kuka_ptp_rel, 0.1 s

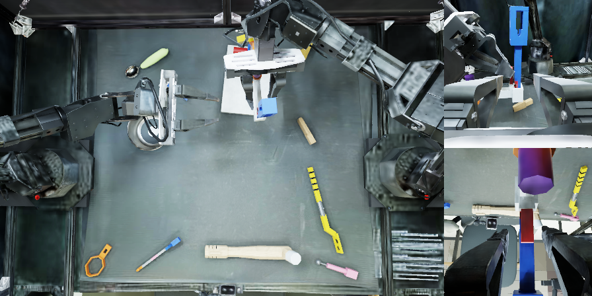R joints -36 26 -25 32 109 52, 148 -74 213, -60 -1 -80, 10 -99 -6, 30. L joints 31 -2 46 -138 54 155, 129 25 236, -5 -100 1, -100 4 -6, 34. Camera 1 -7 855, 8 2 -100, 0 -100 -2

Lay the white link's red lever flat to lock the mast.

R: PTP_REL {A1 0.00, A2 0.09, A3 0.06, A4 0.14, A5 0.18, A6 0.10}
R: GRIP(23.9)
L: GRIP(34.3)
